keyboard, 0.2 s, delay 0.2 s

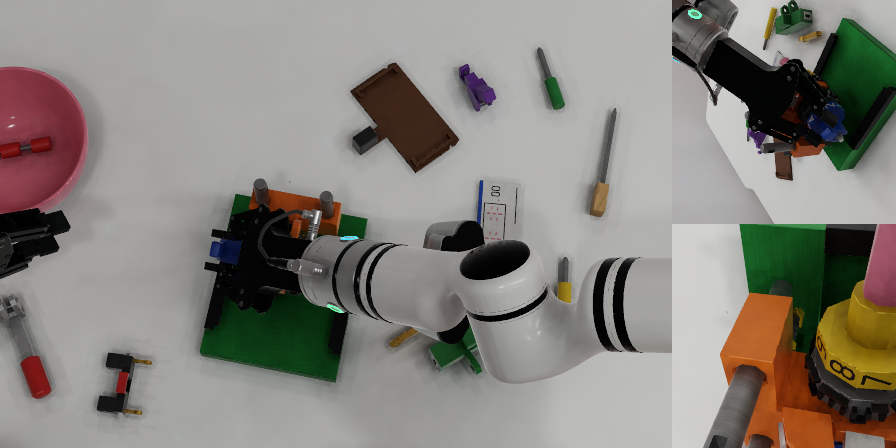R -99 946 272, -66 69 31, -20 24 -95, 25. L -238 884 269, 73 53 43, -45 85 -27, 29. Camera 1035, 0 95 30, 100 0 0

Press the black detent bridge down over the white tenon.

L> d10 f14 s18 i1 e2 j8 x7
